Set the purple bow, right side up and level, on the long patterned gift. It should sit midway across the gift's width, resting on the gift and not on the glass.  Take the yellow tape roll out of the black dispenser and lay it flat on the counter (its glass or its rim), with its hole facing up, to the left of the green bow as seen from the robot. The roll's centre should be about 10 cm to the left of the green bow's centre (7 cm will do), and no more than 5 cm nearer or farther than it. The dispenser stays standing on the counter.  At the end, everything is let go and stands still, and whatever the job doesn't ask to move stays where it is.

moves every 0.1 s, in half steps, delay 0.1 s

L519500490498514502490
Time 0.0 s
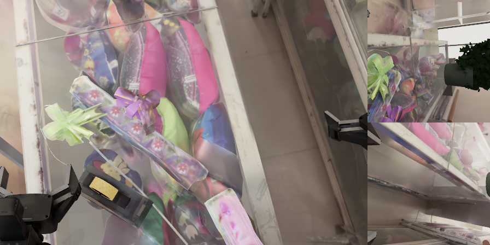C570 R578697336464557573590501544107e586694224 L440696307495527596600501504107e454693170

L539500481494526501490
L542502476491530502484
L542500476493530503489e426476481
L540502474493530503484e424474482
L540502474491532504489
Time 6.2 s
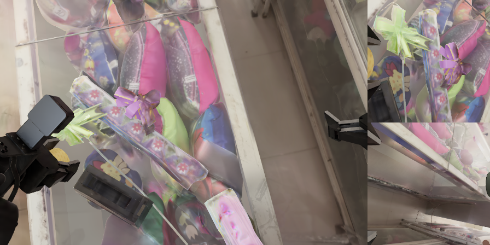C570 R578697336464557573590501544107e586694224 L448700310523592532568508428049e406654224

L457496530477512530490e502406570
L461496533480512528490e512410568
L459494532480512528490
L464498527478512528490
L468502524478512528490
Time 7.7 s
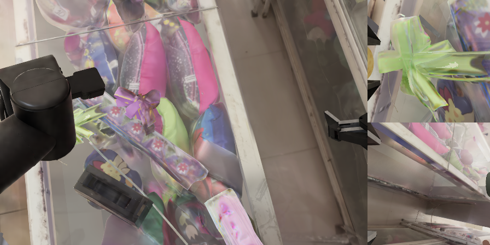C570 R578697336464557573590501544107e586694224 L431716319476596487548500412049e427632255

L500512502
L502516500
L504516503
L502514502
L501508504
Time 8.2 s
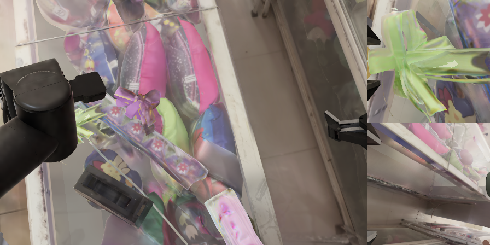C570 R578697336464557573590501544107e586694224 L431719319476596486548499412049e428634256

L501502504
L503500505
L501500504
L501498504
L501498504
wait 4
L500502500
L498504500
L498504500500500500514
L498502498500500500511
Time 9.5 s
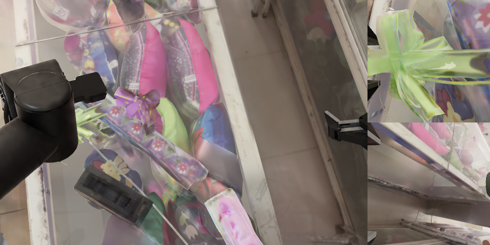C570 R578697336464557573590501544107e586694224 L431720320476596487548500412051e428635256

L500502498500500500508
hold
hold
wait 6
L500456500
L500412500
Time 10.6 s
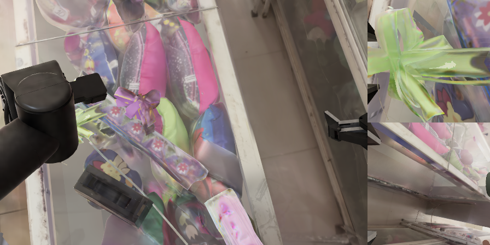C570 R578697336464557573590501544107e586694224 L431718319476596486548499412059e428633255

L510396512503502496500
L523406519505504495500
L546448524507508485500
L563480529509510477500
L554498524506510481500
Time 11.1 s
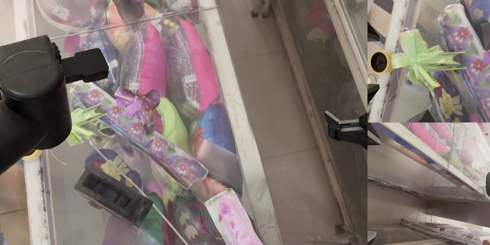C570 R578697336464557573590501544107e586694224 L439701324485599492543499410059e425625255

L557502522506510481500
L566504526507510477500
L562506525506510479500
L562506525506510481500
L568506526506512479500
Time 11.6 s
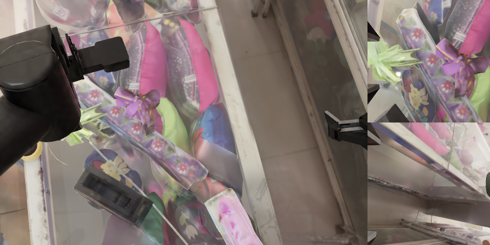C570 R578697336464557573590501544107e586694224 L454701330502600499535498406059e427628256

L565504524506512479500
L563506523506510479500
L564506526506510479500
L561504523504510480500
L538504512502506488500
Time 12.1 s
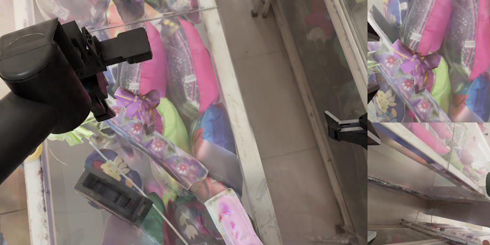C570 R578697336464557573590501544107e586694224 L470702337520598504525498403059e431632257

L531502510504504491500
L532502511504506489500
L532502511502506488500
L527504510502504492500
L521502506501502494500
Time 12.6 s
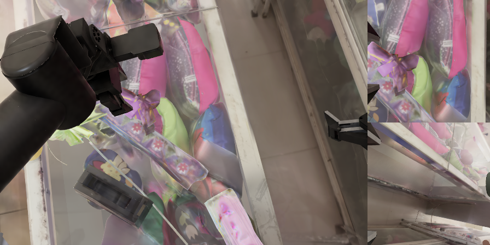C570 R578697336464557573590501544107e586694224 L476703340528596506521500402059e433635258

L520500504501502494500
L517500506501502494500
L517502506501504494500
L517502506501504494500
L513500505
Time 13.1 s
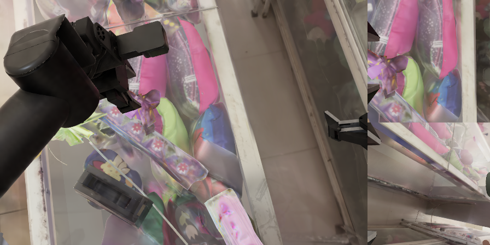C570 R578697336464557573590501544107e586694224 L480703341533594506519500402059e435636259

L510500502
L506500499
hold
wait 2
L514520503500494500491
L523538507500488500491
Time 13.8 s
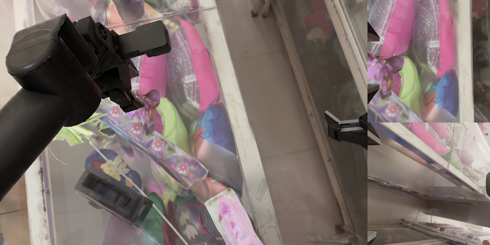C570 R578697336464557573590501544107e586694224 L481704342533594508521501402056e437637259

L524538501498490500494
L515532499
L506530501
L504528501500498500500
L502518500
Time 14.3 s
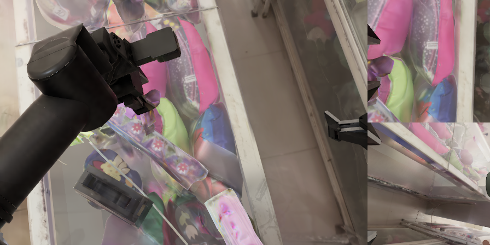C570 R578697336464557573590501544107e586694224 L485712343533594509525500403051e441641260

L500514498500500500495
L498514500500500500495
L498516500
L500516502
L500516500
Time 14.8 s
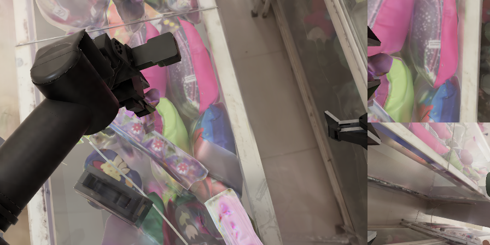C570 R578697336464557573590501544107e586694224 L485716343533594509526500403046e442642260

L500514500
L498508500500500500475
L498504500500500500474
L498502500500500500483
L498500500500500502491
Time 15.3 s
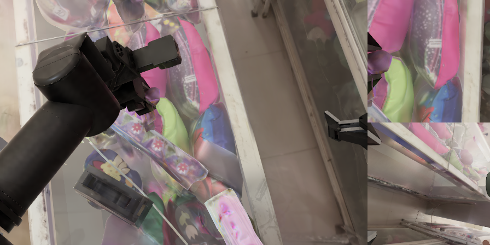C570 R578697336464557573590501544107e586694224 L485717342533594509526500403031e442643259

L498500500500500502491
L498500500500500500491
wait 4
L500470500500484500490
L500442498500468500490
L501442496502464500490
L500462490502464500490
L501482484500464498490
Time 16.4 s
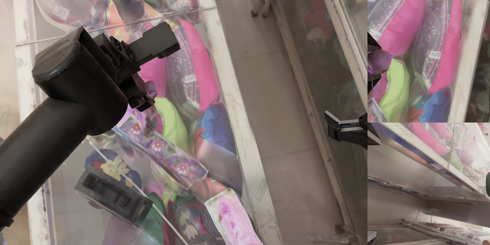C570 R578697336464557573590501544107e586694224 L484708341528594517550501413031e440642259

L504492482499464496490
L502496480498464498490
L506498479498464498490
L511500476499464496490
L511502476499464496490
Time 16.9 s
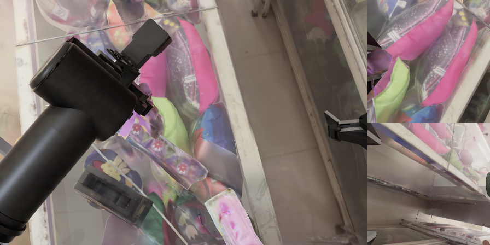C570 R578697336464557573590501544107e586694224 L482706338521594526574502433031e440648257

L511504476499464496490
L491496484500458500490
L487494483500452500490
L490498478498448498490
L495512473496452497490e512556474
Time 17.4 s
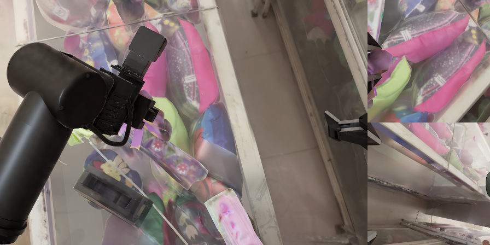C570 R578697336464557573590501544107e586694224 L483707334513594533590502457031e441653255

L497524473497458495490e504554472
L495530474496464497490e495544473
L496528481494480499490
L500520492498494500490
L501516496
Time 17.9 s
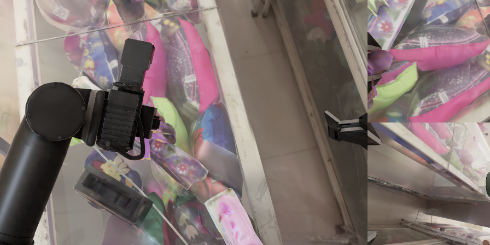C570 R578697336464557573590501544107e586694224 L483711330507594534598500480031e440660250

L501516496e478488499
L500516498e473482501
L492512500
L496504499
hold
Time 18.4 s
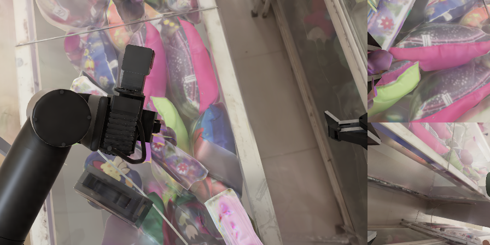C570 R578697336464557573590501544107e586694224 L483714330507594534598500480031e438659250

hold
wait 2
L500500500500500500521
L502500500500500500521
L502500500500500500515
hold
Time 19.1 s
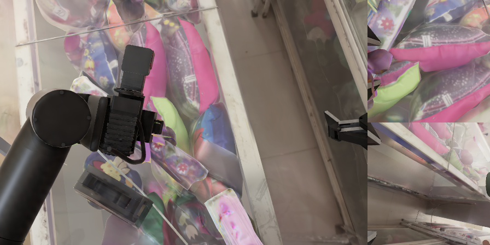C570 R578697336464557573590501544107e586694224 L483714329507594534598500480050e437659250

hold
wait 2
L499462496
L496424491
L482406480511500498518
L467410462519500498518e416486460
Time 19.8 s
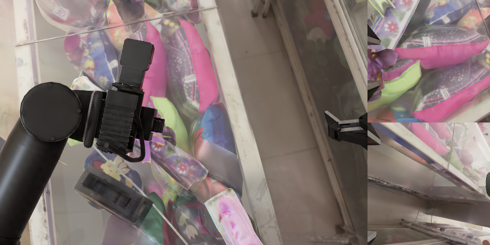C570 R578697336464557573590501544107e586694224 L483702327508593536598500480056e433658248

L455422444523500497534e393488437
L442426435527500499525
L463460460516500499516
L484492487
L498504498
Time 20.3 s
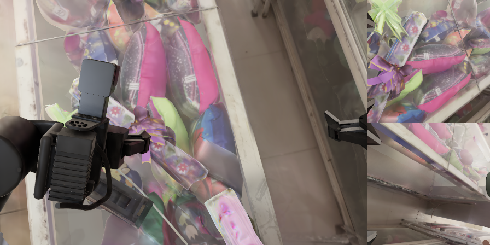C570 R578697336464557573590501544107e586694224 L475688317510587549598500480090e417657238

hold
Le494492499
Le494492501
hold
hold
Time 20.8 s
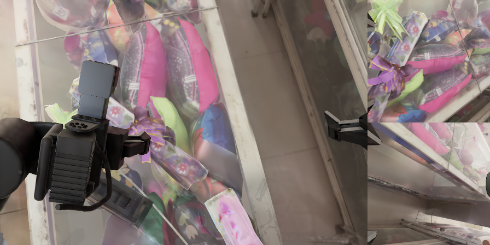C570 R578697336464557573590501544107e586694224 L474688316510586549598500480090e416656237

hold
hold
hold
hold
hold
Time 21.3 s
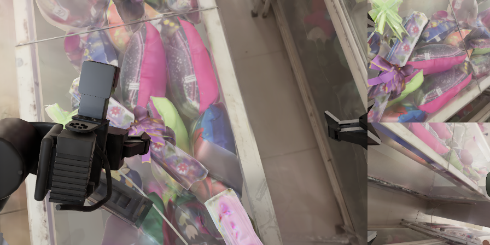C570 R578697336464557573590501544107e586694224 L474688316510586549598500480090e416656237

hold
hold
hold
hold
hold
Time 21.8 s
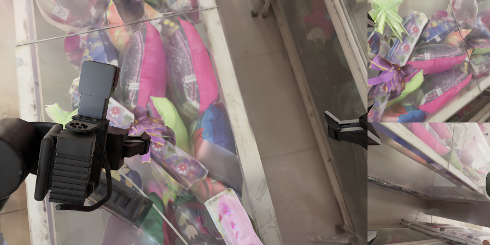C570 R578697336464557573590501544107e586694224 L474688316510586549598500480090e416656237

hold
hold
hold
hold
hold
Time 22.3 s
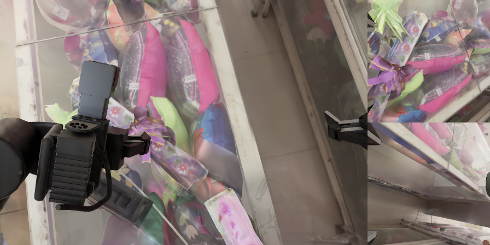C570 R578697336464557573590501544107e586694224 L474688316510586549598500480090e416656237

done
